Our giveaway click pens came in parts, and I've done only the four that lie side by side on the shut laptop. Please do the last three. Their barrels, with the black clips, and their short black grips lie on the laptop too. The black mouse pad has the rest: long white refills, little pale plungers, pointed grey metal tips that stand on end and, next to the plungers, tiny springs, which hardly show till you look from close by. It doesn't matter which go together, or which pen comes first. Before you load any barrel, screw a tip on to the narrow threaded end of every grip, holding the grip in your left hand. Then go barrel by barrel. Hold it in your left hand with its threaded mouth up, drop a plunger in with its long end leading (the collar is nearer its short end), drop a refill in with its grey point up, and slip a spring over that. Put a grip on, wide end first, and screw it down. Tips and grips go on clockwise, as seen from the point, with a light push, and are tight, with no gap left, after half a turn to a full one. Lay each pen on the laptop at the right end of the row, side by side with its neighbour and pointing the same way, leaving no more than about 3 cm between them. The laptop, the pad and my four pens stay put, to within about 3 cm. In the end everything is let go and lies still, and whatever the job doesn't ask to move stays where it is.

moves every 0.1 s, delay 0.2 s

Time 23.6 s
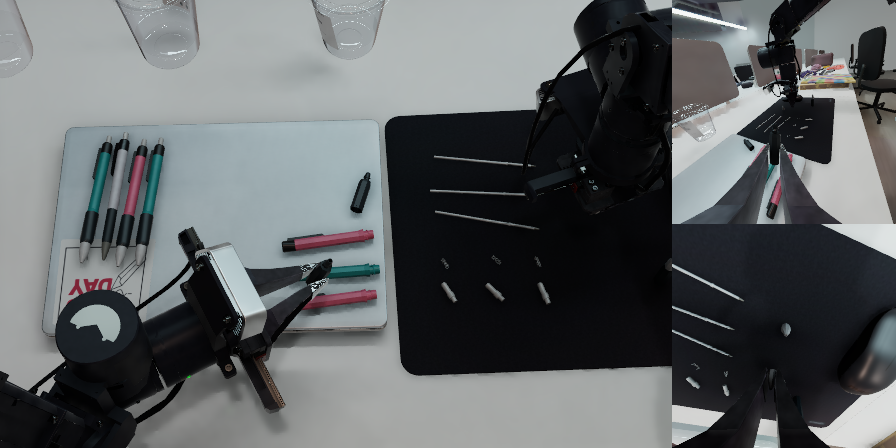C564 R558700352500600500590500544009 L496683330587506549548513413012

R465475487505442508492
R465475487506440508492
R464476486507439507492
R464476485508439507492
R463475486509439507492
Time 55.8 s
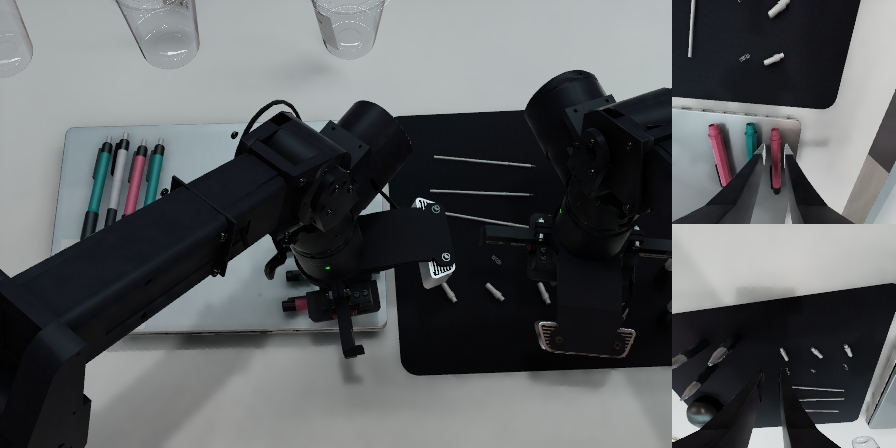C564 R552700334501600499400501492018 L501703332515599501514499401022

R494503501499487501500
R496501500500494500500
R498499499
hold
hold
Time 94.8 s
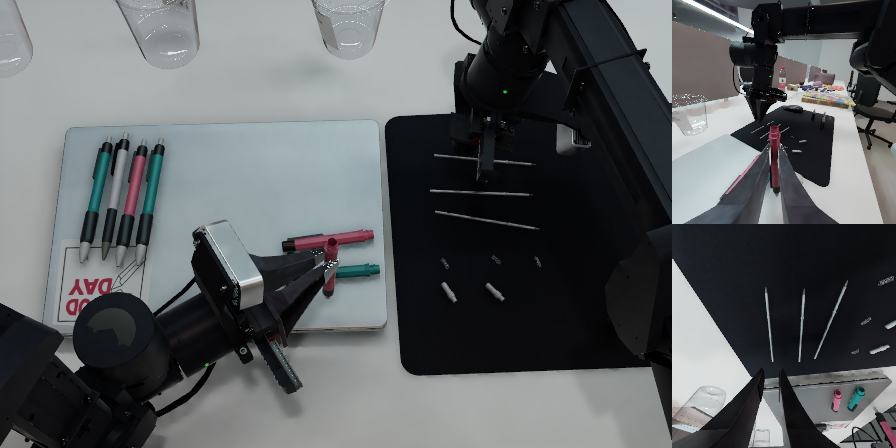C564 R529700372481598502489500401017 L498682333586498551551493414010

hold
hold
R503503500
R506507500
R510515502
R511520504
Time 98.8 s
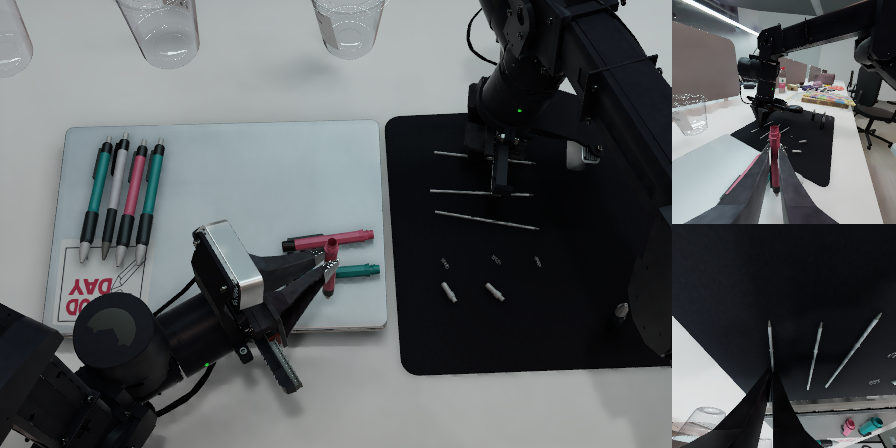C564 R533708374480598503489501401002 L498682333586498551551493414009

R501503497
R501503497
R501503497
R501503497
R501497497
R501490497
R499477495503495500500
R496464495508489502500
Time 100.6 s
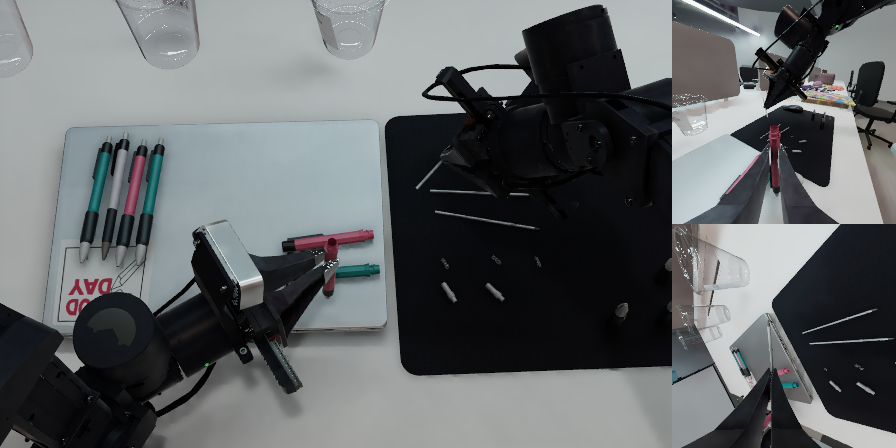C564 R520680356444573540570567476002 L498682333586498551551493414009

R477451488556464498500
R478452487558467497500
R476457482558471497500
R474462478556474498500
R469473472544481499500
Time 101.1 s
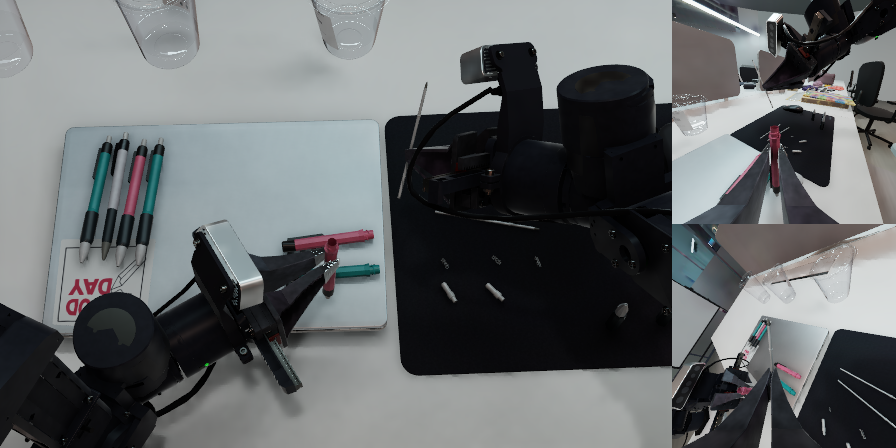C564 R511667347421540547562547563002 L498682333586498551551493414009

R467482468533487500500
R474487474520494502500
R483489484512499503500
R492486495507501503500
R497484501505501503500
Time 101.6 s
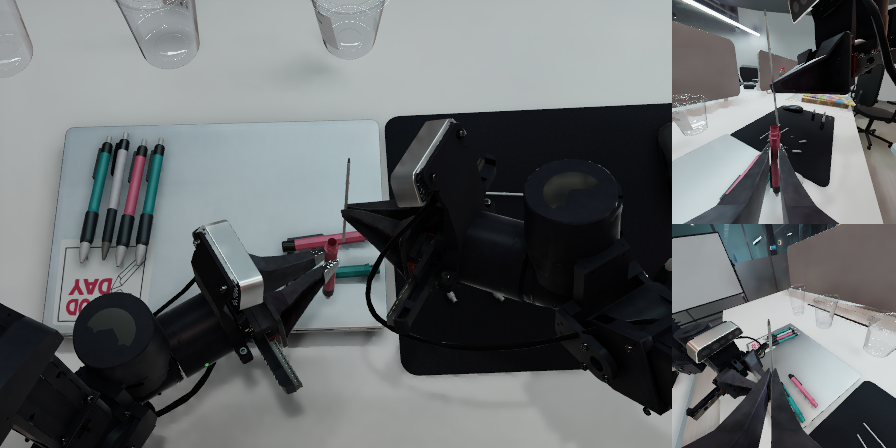C564 R499666332413523543546515587002 L498682333586498551551493414009

R499484503505501503500
R499484502505500503500
R499484502504500503500
R499485502504500503500
R499488502503500502500
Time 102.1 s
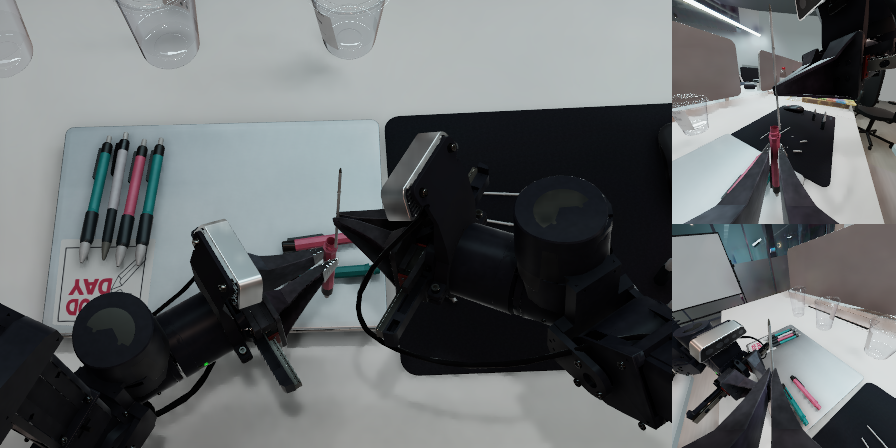C564 R498666332413522544547514587002 L498682333586498552551493415010

R500492501
R500496500
hold
hold
hold
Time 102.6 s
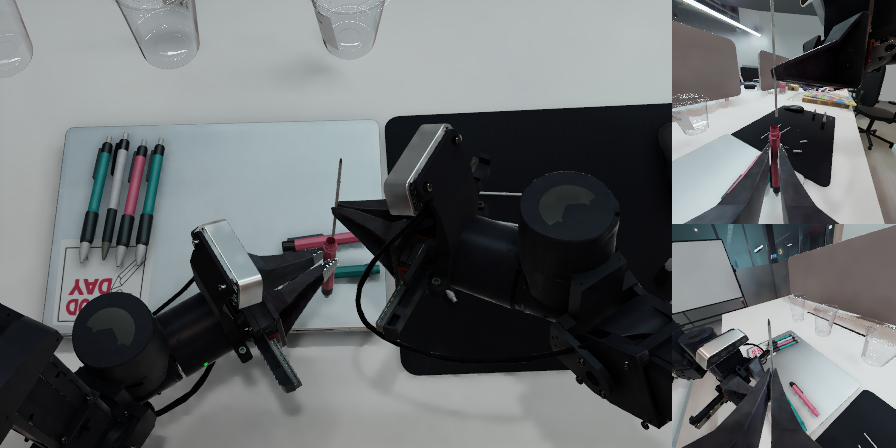C564 R498663333412520544547512587002 L498682333586498552551493415010

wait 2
R499503500
R499505501
R498509500
R498513499
R498519498501500502500
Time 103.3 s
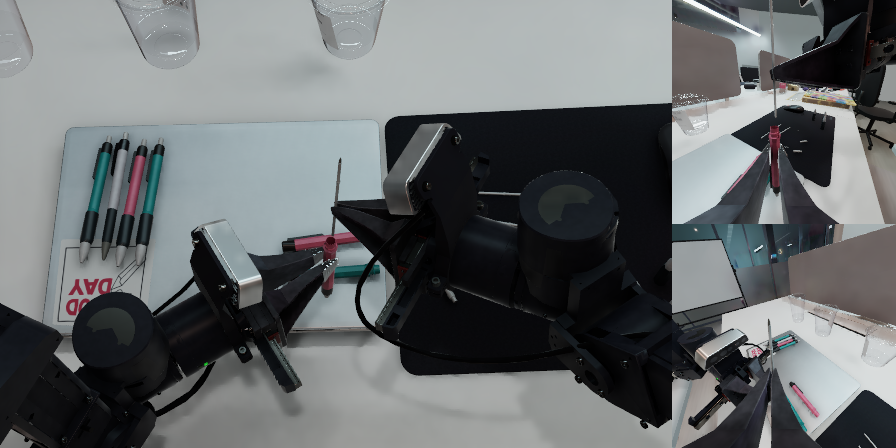C564 R498663333412519544547512587002 L498682333586498552551493415009

R499522498502501503500
R499518498502501504500
R500511499503501504500
R500505500502501502500
R500502500
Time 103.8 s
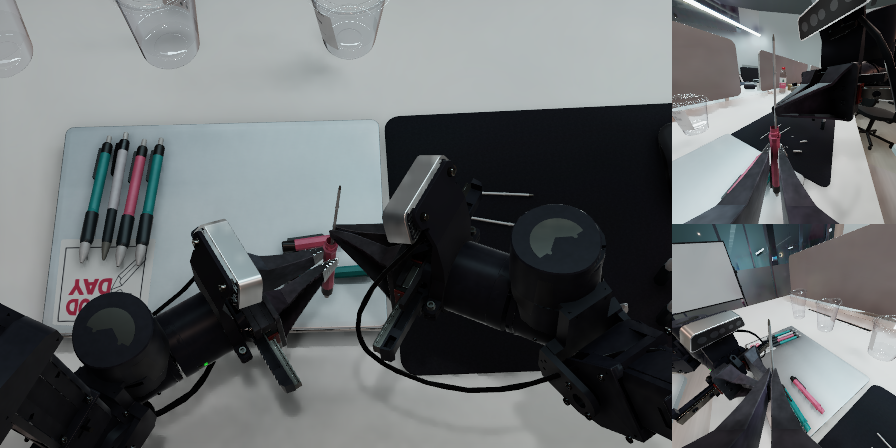C564 R497672332412515545546512588002 L498682333586498552551493415009

R500502500500501500513
R500502501500501500513
R500502500500501500508
R501502500
R501502500
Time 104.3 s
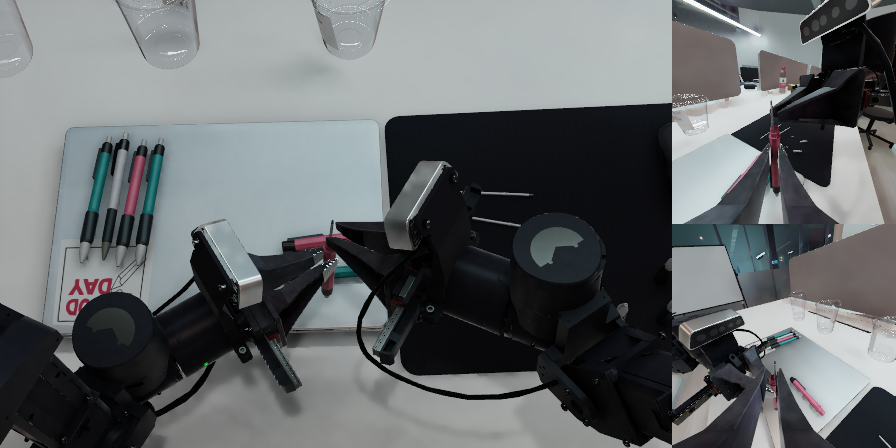C564 R497672332412515545547511588014 L498682333586498552551493415009

hold
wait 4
R505499498
R509497495
R520498494495502497500
R529502494489505493500
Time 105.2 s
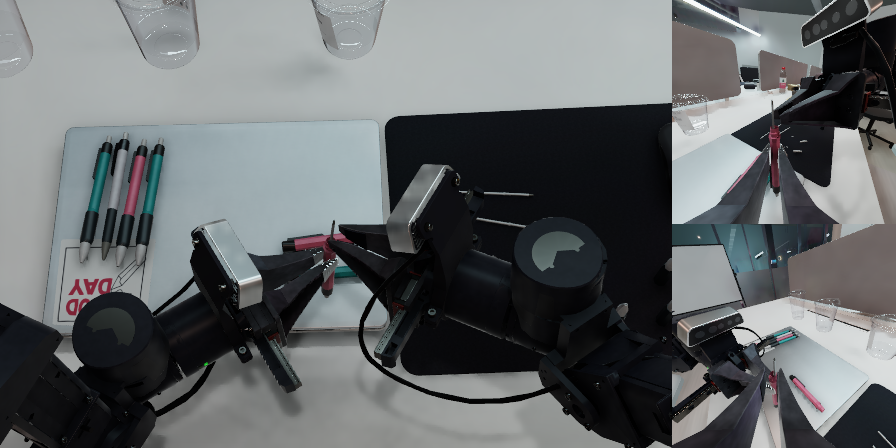C564 R499672331413515546548512587014 L498682333586498552551493415010

R538518500477512483500
R544532506467517475500
R549542510459521467500
R552547509456521464500
R554549507455519461500
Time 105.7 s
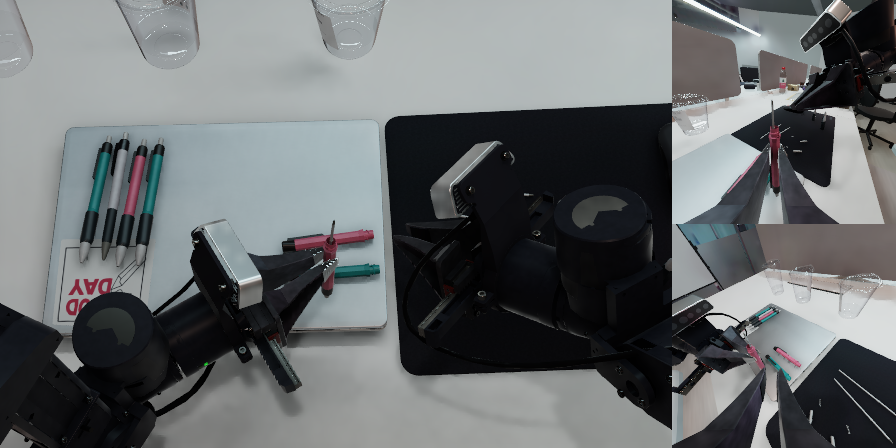C564 R513676334428547551566522572014 L498682333586498552551493415009

R555549503454517460500
R554543501460513464500
R553538499465510469500
R540526497476505480500
R528516496485502488500
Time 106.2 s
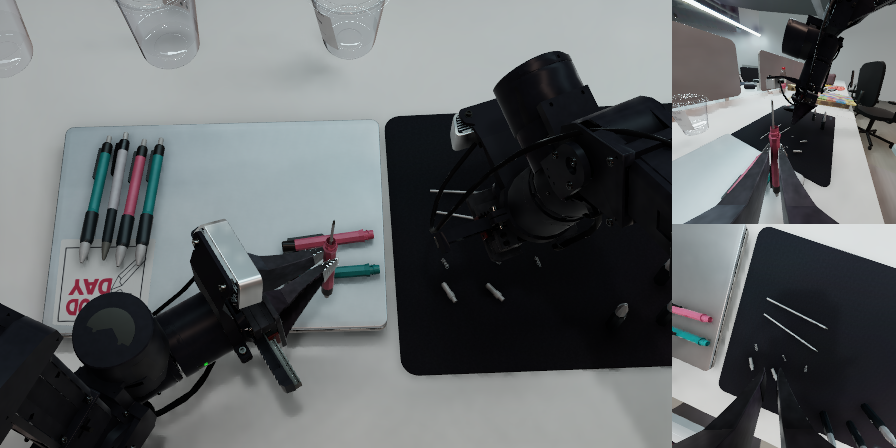C564 R538699343489599512593506536014 L498682333586498552551493415009

R513505495493500495500
R505500495497499498500
R502498495
R502498495
R502498495
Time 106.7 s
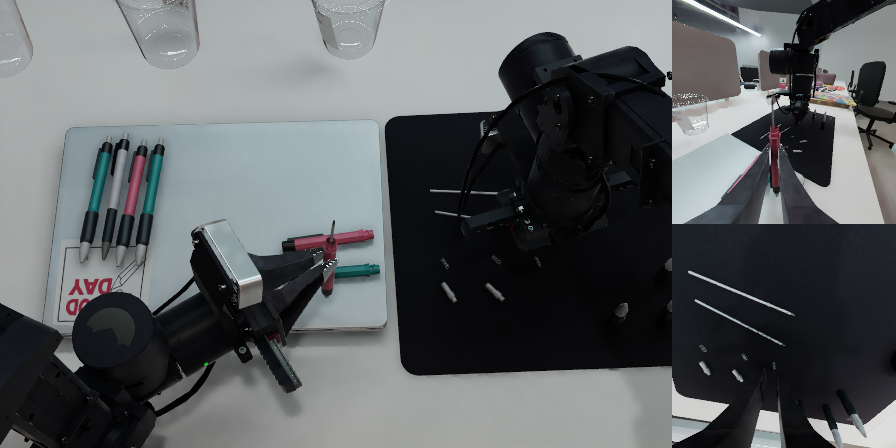C564 R545703343499600501595501533014 L498682333586498552551493415009

R502498495
R502498496
R501499498
hold
hold
hold
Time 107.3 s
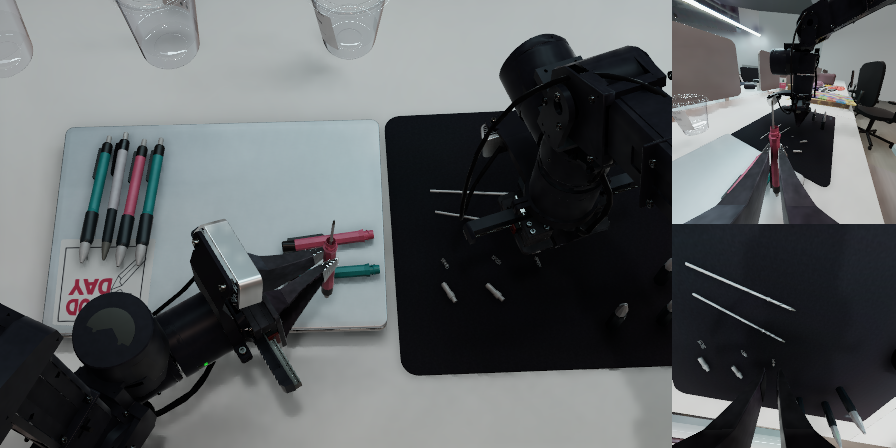C564 R546703342500600499594501533014 L498682333586498552551493415009

R500504499499501500500
R500509499499503500500
R500515499500503500500
R499520500500504500500
R498517502
R498512503
R499506502
R499504501
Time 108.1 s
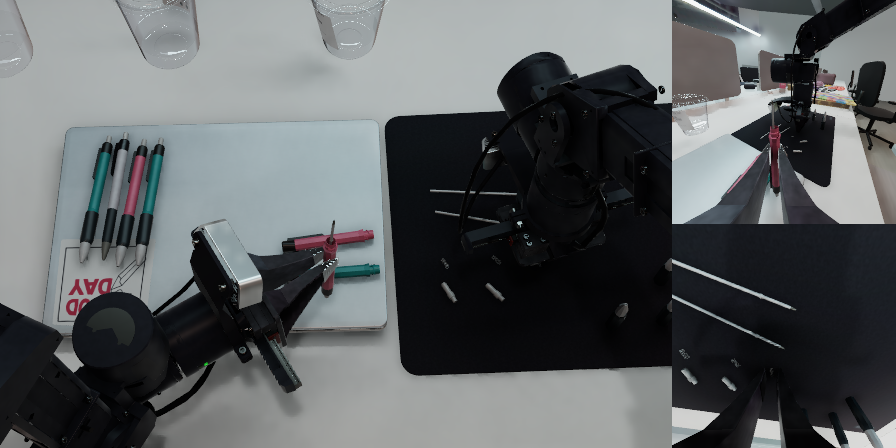C564 R546708342500600499595501530014 L498682333586498552551493415009

R499503500
R499503500
R500504500
R499503500
R499503500
R500503500
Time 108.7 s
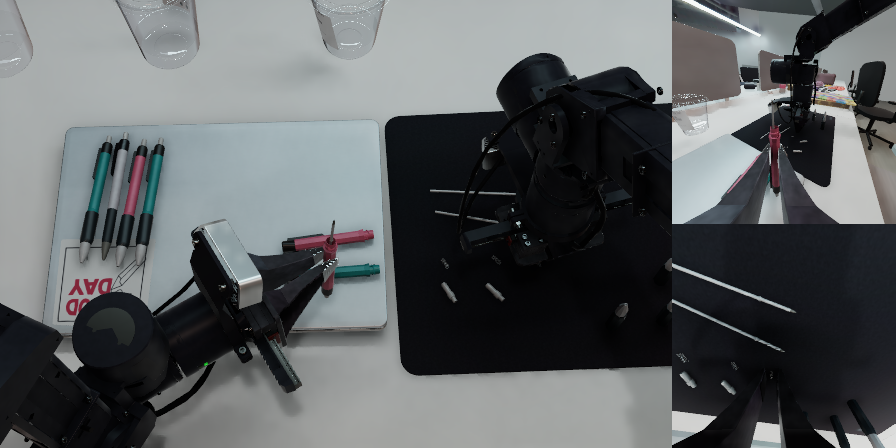C564 R546709342500600499596501530014 L498682333586498552551493415009

R500503500500500500486
R499502500500500500486
R500502500
R500502499
R500502499
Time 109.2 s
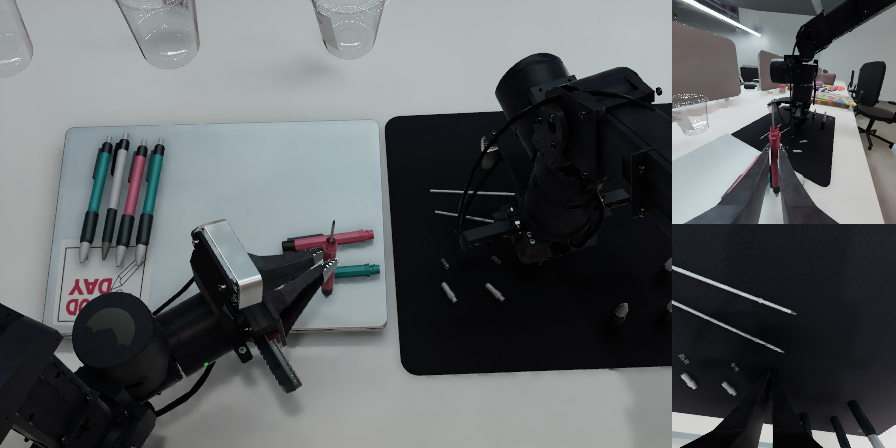C564 R545709342500600500596500530003 L498682333586498552551493415009

R500502499
R500502499
R500502499
R500496499
R500490499
R495474498504499504498
R490459498510498509498
R477448498524494520498
R467446499534491528498
R458443502541487535498
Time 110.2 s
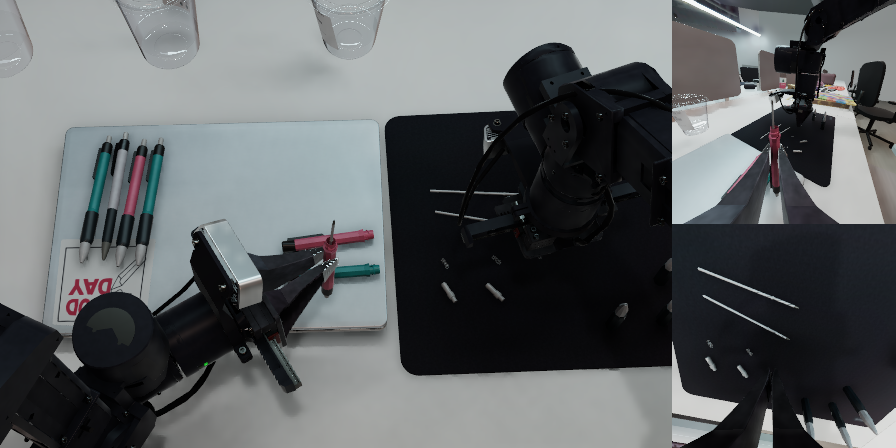C564 R543698340489599512595506532003 L498682333586498552551493415009

R455440504545484538498
R454438503546481539498
R453434503547479538498
R451439500546478535498
R450444496545478533498
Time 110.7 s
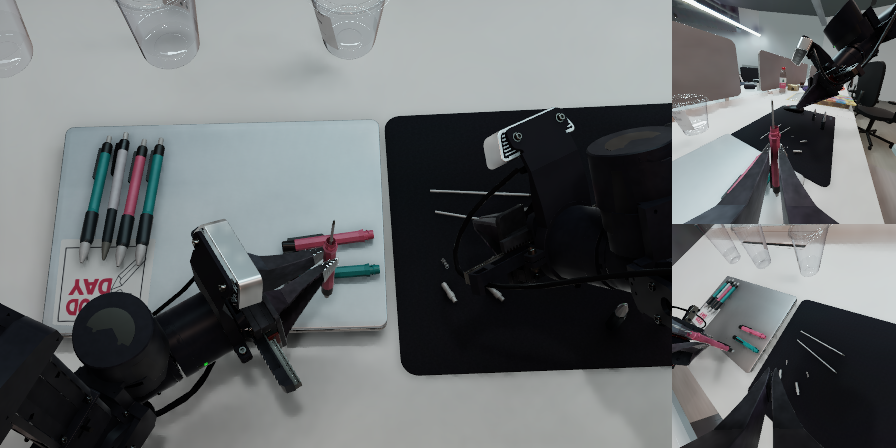C564 R524676338434553553573527563004 L498682333586498552551493415009

R448461492535483525498
R448474489526488518498
R460485491516494510498
R475491496509499505498
R490491500505502503498
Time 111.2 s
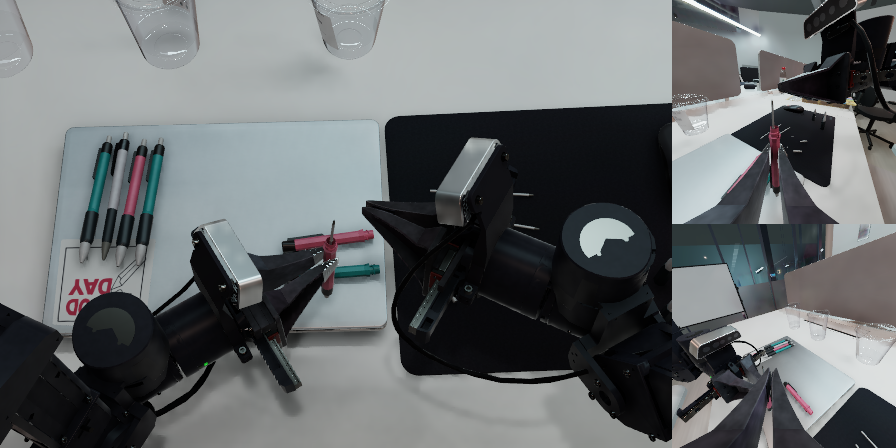C564 R500666333411503545545514588004 L498682333586498552551493415009

R497491501503501502498
R500491502503501502498
R500492501
R500492502
R500492501
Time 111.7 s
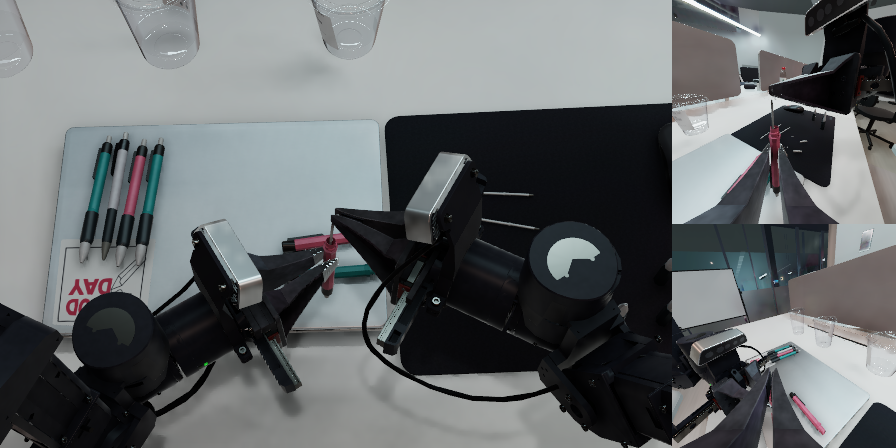C564 R497666333412501547546512588004 L498682333586498552551493415009

R500493501
R500495501
R500496500
R500497500
hold
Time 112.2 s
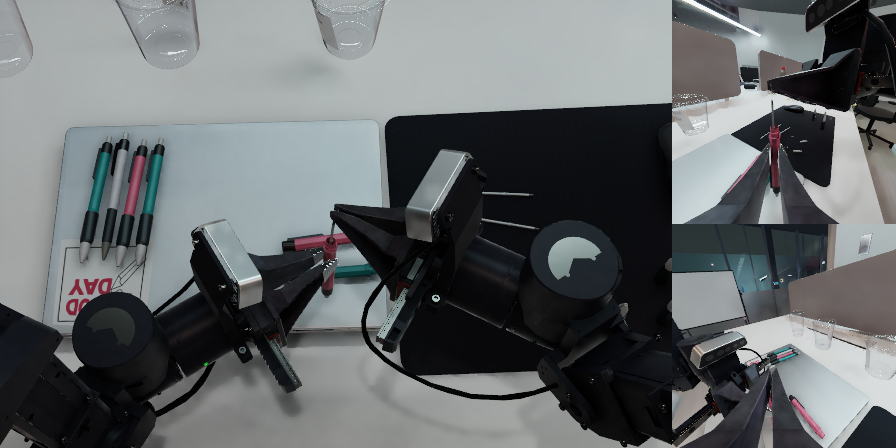C564 R497665333412499547546511588004 L498682333586498552551493415009

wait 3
R500501500
R499502500
R499503500
R499503500
R499504500
R500503500
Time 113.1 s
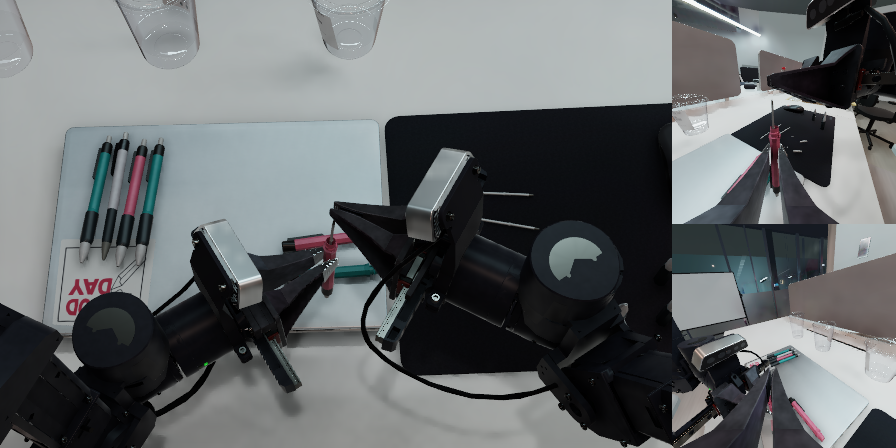C564 R497664333412498547547511588004 L498682333586498552551493415009

R500503500
R500503500
R500503500
R500503500
R500502500
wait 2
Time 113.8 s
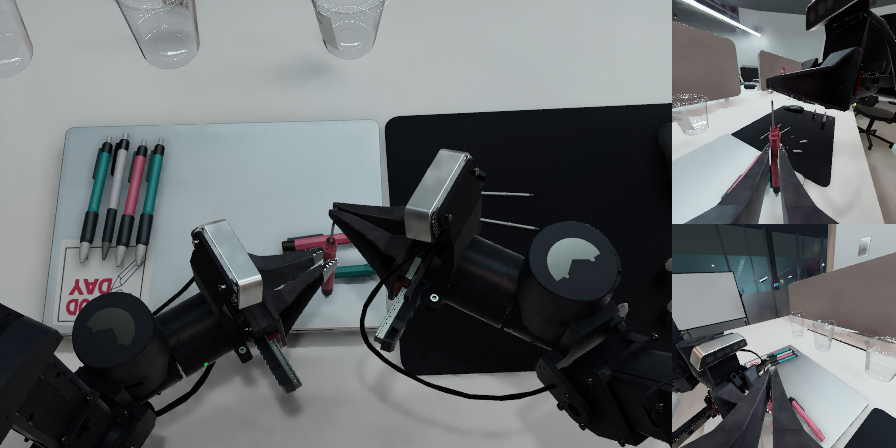C564 R497665333412499547547511588004 L498682333586498552551493415009

hold
R500502500
R500502500
R500504500
R500505500
R500503500
hold
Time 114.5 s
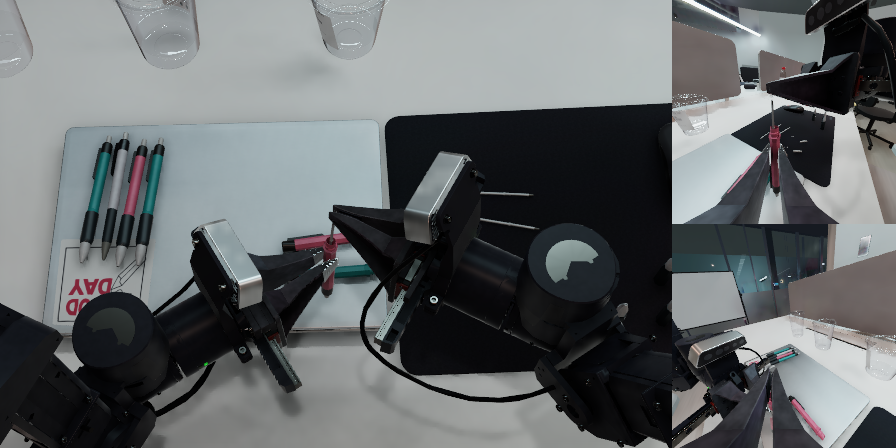C564 R497666333412499547547511588004 L498682333586498552551493415009

R500504499
R499507498
R499506498
R499505499
R499505499
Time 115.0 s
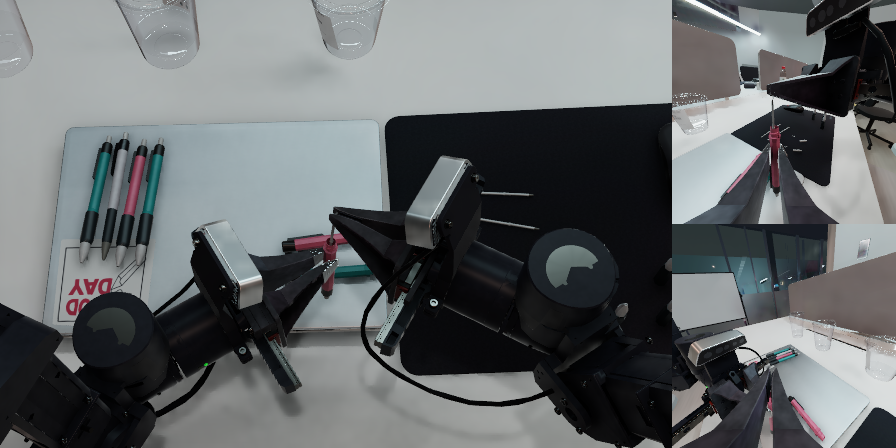C564 R497666333412497547547510588004 L498682333586498552551492415010

R500505499
R500505499
R499505499
R499505499
R500505499
R500504499
R500504499
R500504500
R500504500
R500503499
R500503499
R500503500 L500498501
R500502500 L500498501
L501498501
L501498500
L500498501
L500498501
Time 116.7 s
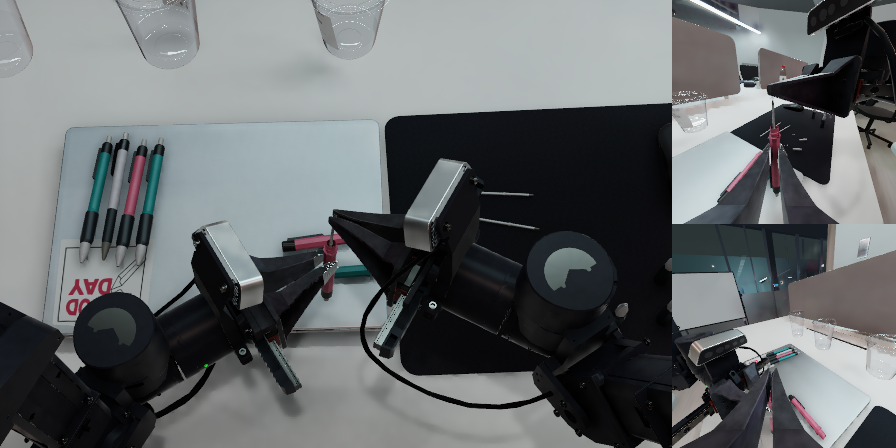C564 R497667333412498547547511588004 L498683333586499552551492415010

L500497501
L500498500
L500498500
L500498500
hold
R500499499 L500498500
R500497500
R500494500
R500492501
R501492501
R501492501
R500492501 L500502500
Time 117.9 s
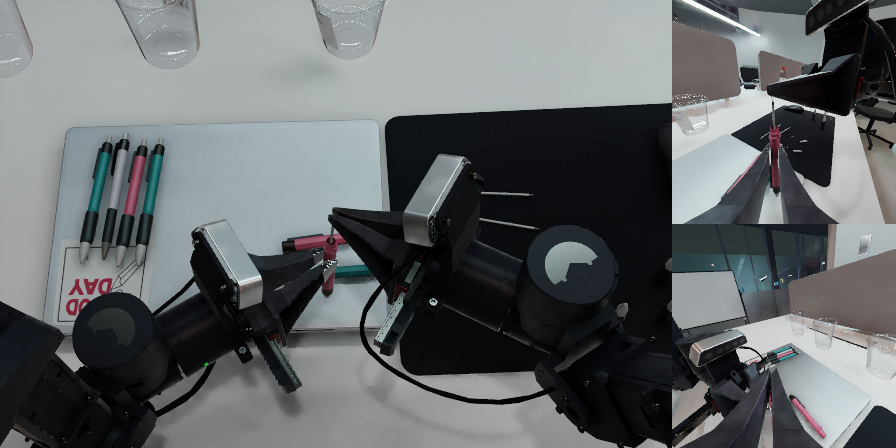C564 R497666333412500547546512588004 L498682333586498552551493414010

R500492501 L500502500
R500493501 L500502500
R500493501 L500502500
R500493501 L500502500
R500493501 L500502500
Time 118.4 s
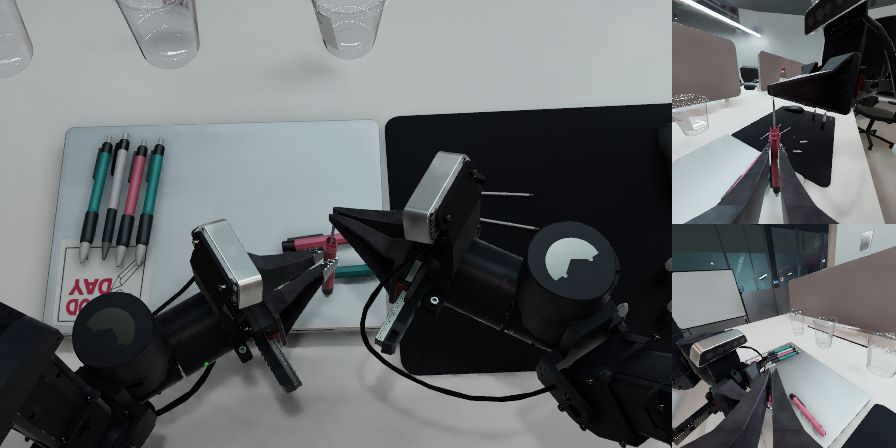C564 R497666333411501547546512588004 L498682333586498552551493414010

R500493501 L500502500
R500493501 L500502500
R500494501 L500502500
R501495501 L500503500
R501495501 L500503500
R501496501 L500503499
R501496502 L500503499
R501497501 L499503499
R500497501 L499503500
R500497501 L500503499
R500497501 L500503499
R500498501 L500502500
hold
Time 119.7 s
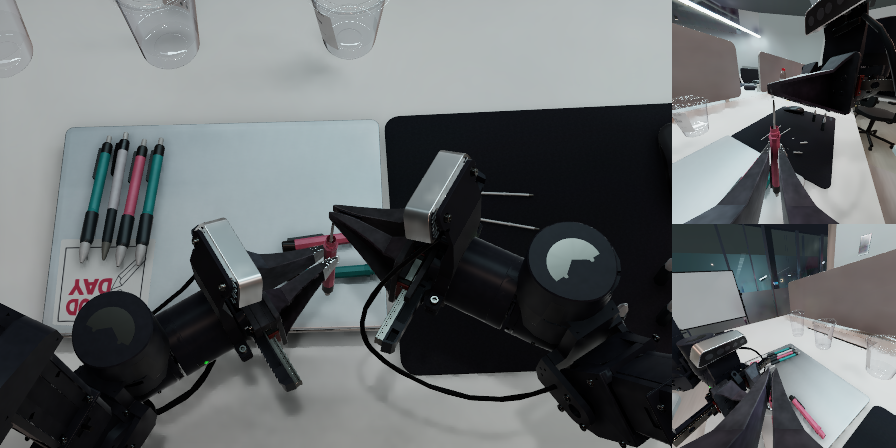C564 R497665333412500547547512588004 L498682334586497552551493414009

hold
hold
hold
hold
hold
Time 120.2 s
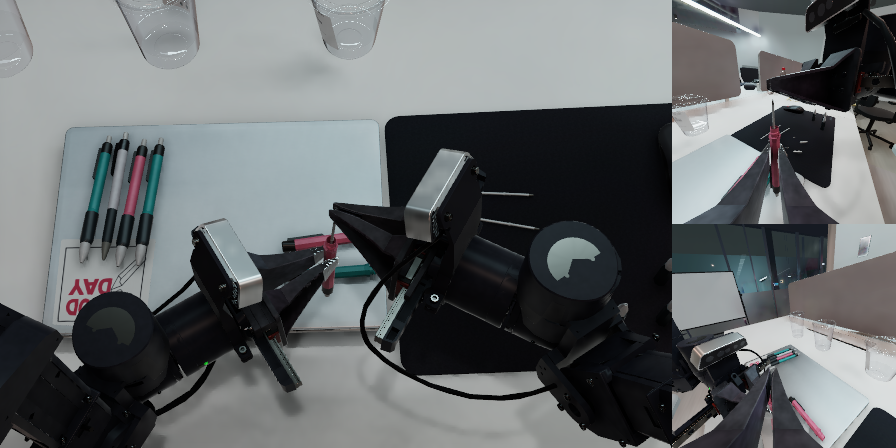C564 R497664333412499547547511588004 L498682334586498552551493414009

hold
R500501499
R500502499
R500505499
R500507499
R500507499
R500503499
R500505498
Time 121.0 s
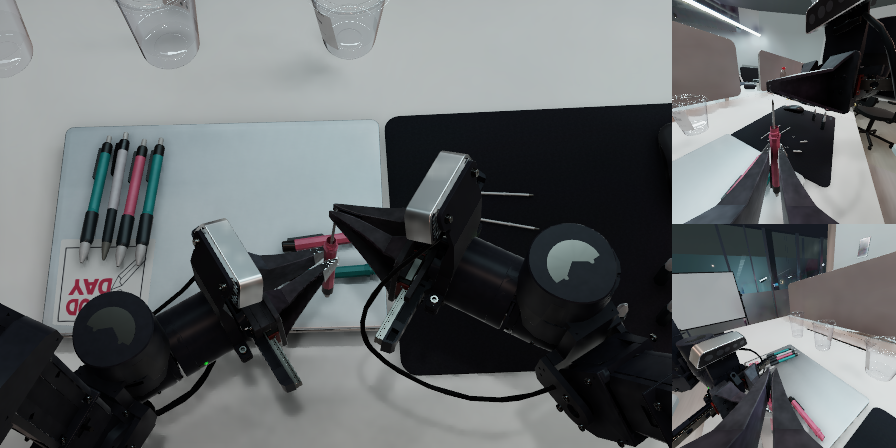C564 R497665333412498547547511588004 L498682334586498552551493414009

R499508497
R499507498
R499504499
R500502499
R500502499
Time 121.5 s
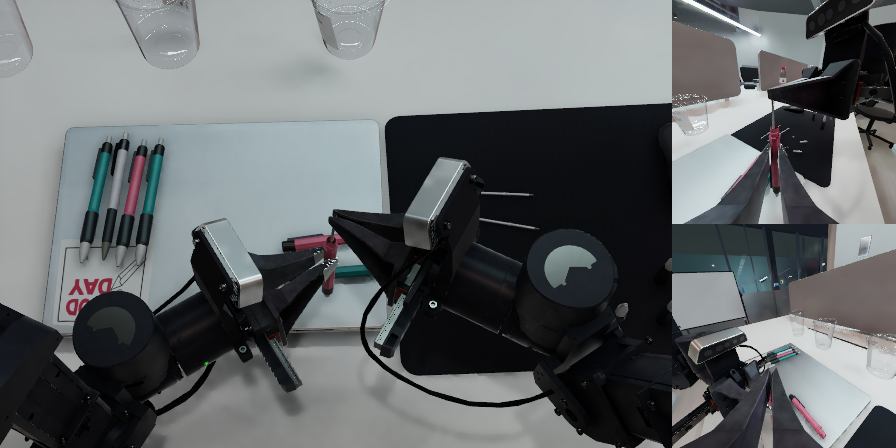C564 R497667333412498547546511588004 L498682334586498552551493414009

R500502499
R500502499
R500502499
hold
hold
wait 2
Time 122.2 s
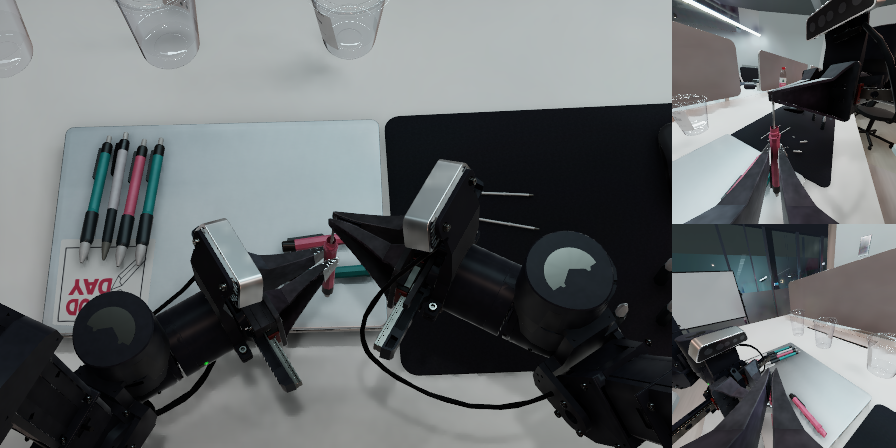C564 R497667333412499547547511588004 L498682334586498552551493414009

R500500500500500500514
R500500500500500500511
R500500500500500500508
hold
hold
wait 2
